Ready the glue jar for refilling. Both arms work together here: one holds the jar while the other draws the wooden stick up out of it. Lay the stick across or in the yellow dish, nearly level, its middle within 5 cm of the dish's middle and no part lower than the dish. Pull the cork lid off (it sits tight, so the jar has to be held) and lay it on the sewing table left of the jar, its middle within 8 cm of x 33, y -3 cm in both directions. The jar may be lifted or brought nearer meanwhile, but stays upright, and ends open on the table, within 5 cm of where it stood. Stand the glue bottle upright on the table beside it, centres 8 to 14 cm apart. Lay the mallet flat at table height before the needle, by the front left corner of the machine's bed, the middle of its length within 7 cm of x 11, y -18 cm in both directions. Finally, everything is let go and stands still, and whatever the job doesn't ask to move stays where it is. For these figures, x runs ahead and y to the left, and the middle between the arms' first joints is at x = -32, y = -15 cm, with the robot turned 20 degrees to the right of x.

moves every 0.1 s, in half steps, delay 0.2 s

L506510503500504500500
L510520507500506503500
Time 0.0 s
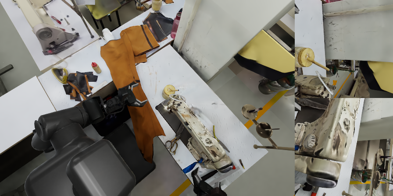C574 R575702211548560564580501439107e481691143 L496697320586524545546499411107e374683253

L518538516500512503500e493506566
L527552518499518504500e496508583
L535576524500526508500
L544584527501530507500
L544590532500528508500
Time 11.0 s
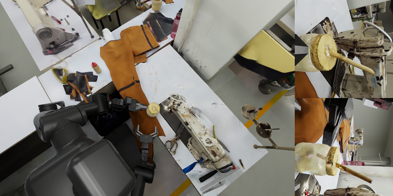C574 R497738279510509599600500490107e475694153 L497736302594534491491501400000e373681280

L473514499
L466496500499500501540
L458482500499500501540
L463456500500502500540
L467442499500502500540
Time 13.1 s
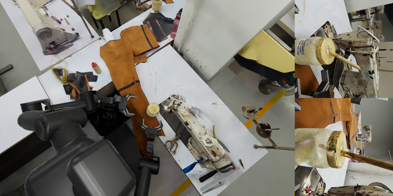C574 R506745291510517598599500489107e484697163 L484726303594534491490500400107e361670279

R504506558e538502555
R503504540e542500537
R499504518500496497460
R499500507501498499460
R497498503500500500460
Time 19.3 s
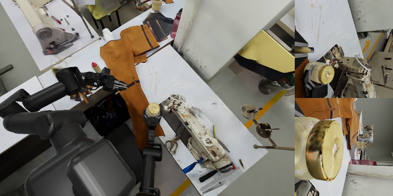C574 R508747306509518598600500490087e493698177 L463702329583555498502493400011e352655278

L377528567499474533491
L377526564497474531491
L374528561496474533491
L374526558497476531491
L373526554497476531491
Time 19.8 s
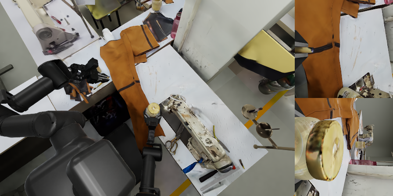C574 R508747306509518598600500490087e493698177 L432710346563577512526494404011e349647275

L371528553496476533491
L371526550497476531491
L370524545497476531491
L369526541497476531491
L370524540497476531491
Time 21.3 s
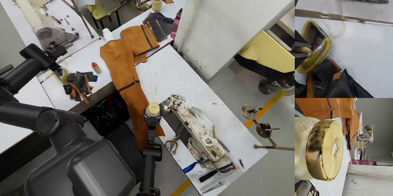C574 R508747306509518598600500490087e493698177 L342728373482597518570525433011e350637291

hold
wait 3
L501510510
L503520517
L507538533
L509552545
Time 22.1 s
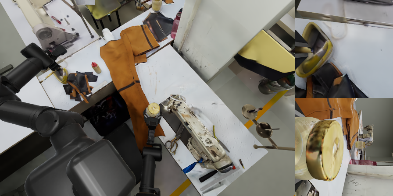C574 R508747306509518598600500490087e493698177 L340729374481597517570526434011e352638294

L510562552
L511568554
L507562538
L506556523
L501542507
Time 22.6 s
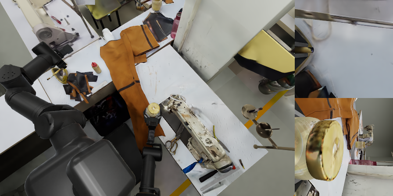C574 R508747306509518598600500490087e493698177 L342743386481597518570526433011e360645307

L503530503
L501516501501500499521
L501506501501500499521
L501502499500500500516
L501502499500500500505
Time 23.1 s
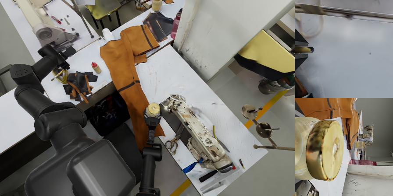C574 R508747306509518598600500490087e493698177 L343751388481597518570526433019e365650311

hold
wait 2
L503486497
L504472496
L507446493
L513428490
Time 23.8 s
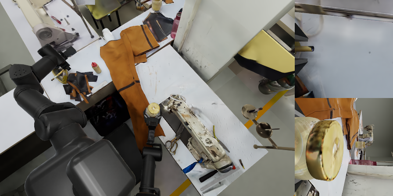C574 R508747306509518598600500490087e493698177 L343750388481597518570526433030e364649310

L537422486501506496500
L558424479503510492500
L586442467503512486500
L609456464504516482500
L620464462504518479500
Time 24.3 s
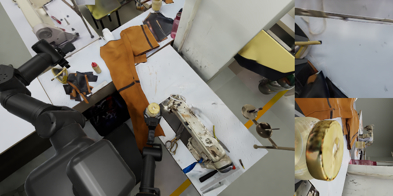C574 R508747306509518598600500490087e493698177 L353733383486597519568523431030e356642302

L620464462506516480500
L619466460504516482500
L620466459504518479500
L620468456504518479500
L620472453506516480500
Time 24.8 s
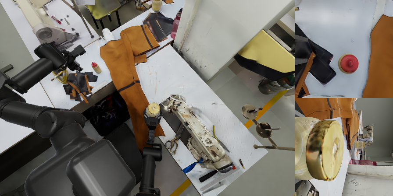C574 R508747306509518598600500490087e493698177 L383725373507597523561514422030e352642293

L620474450506516480500
L620478445503516480500
L619482443503518480500
L619484440504518479500
L616488435503516480540
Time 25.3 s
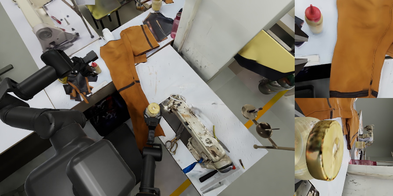C574 R508747306509518598600500490087e493698177 L414718360527593524551507414030e352649287

L616490432503516480540
L616492432503518480540
L614494428503518480540
L612498425503516480536
L610500421503516480523
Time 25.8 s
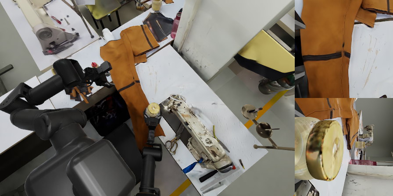C574 R508747306509518598600500490087e493698177 L443716343546586522538503408078e356659286

L609504416501516482509
L607506415501516482500
L606508414501516482500
L602510409501516482500
L599512409501518484500e535530524
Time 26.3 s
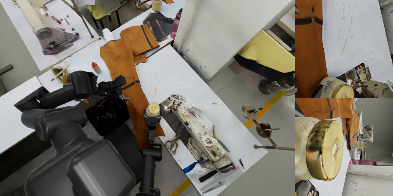C574 R508747306509518598600500490087e493698177 L471716324562576518526501404107e363669286

L596512409501518484500e542532528
L580512428501514487500
L566512436499510490500
L545506458500508492500
L530504470500506494500
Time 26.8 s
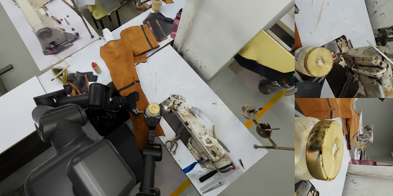C574 R508747306509518598600500490087e493698177 L494719304574567511514500401107e372677290

L513504487
L504502496
hold
hold
L508510503
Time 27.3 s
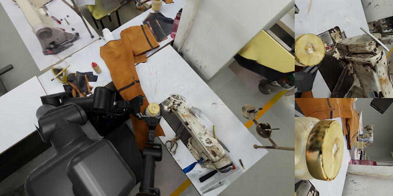C574 R508747306509518598600500490087e493698177 L499719299576564508511500401107e376680291

L518520504499500504500
L533528504500500506500
L542532506500500506500
L545534503499500507500
L545532506
L537526503500500503500
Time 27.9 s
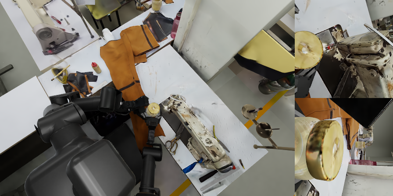C574 R508747306509518598600500490087e493698177 L506726300573568508511500401107e384685292

L525522500
L514510500500500503460
L504504501500500503460
L501500501500500500460
L500500500500500500460
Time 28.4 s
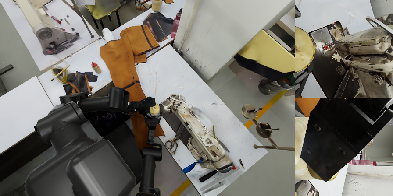C574 R508747306509518598600500490087e493698177 L512731301571570509512500401090e393689293

L500500500500500500460
L499502499500500500460
L500494500500500500460
L500484500
L503472500
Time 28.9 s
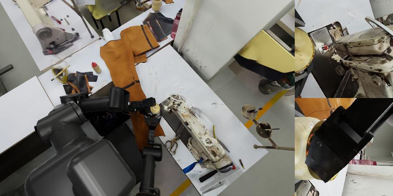C574 R508747306510518598600500490087e493698177 L512731301571570509512500401077e393689293

R501504499 L506464500
R504508496 L508458497
R506514494 L511456497
R503512494 L508470500
L503490506
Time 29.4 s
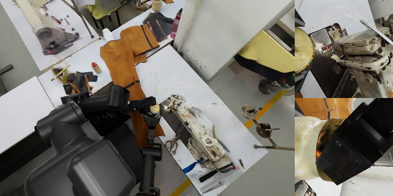C574 R507746306509517598600500491087e493698177 L512726301570571508511500401077e395690293

L500496503
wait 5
L503500514500498500490
L503500528500494500490
L504500558501488499490
L504500578500486497490
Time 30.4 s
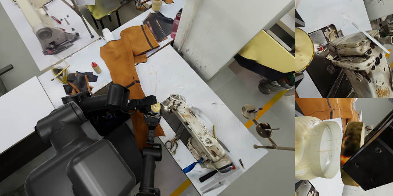C574 R508747306509518598600500490087e493698177 L513723302571570509513500401077e396691294

L507502606500480497490
L507506626501474499490
L510514632503472497490
L514522630501474496490
L516540626500474497490
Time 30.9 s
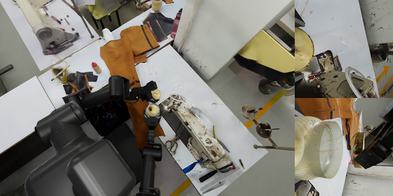C574 R508747306509518598600500490087e493698177 L514724323570569520527500404077e399691296

L519548626503474497490
L520558616500474497490
L521566609500476497490
L521568600500478497490
L521568595500480500490
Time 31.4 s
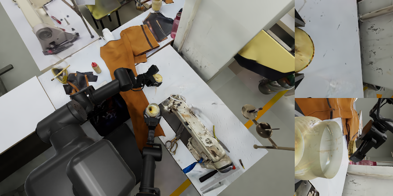C574 R508747306509518598600500490087e493698177 L519735359565565539551501414077e411691300

L516566564500486500490
L510564535500492500490
L503554511
L501538501
L501518499500500500531
